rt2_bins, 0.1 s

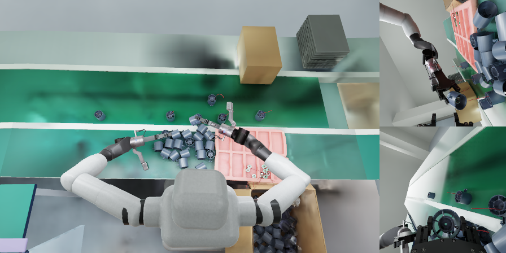R 475 -23 191, 50 82 -29, 18 -42 -89, 53. L 375 146 213, 21 -98 0, 26 6 -96, 34. Camera 32 29 1347, 32 0 -95, 0 -100 -1

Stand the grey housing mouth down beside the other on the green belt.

0 138 128 125 114 124 130 212 128 128 128 128 128 129 126
